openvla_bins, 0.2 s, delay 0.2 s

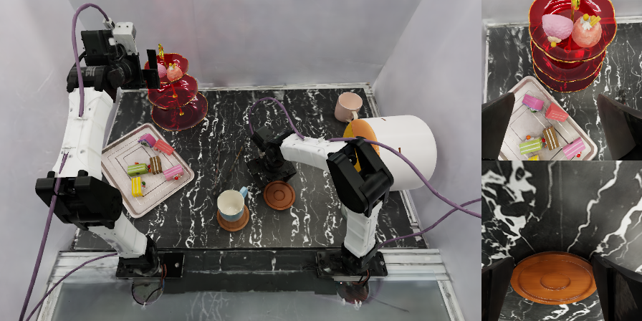R 115 79 918, -5 38 92, 91 -36 20, 87. L -293 -243 758, 5 -46 89, 100 2 -5, 94. Camera 848, -2 -51 -86

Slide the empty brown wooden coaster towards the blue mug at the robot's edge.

128 133 125 128 128 128 232 128 128 128 128 128 128 255
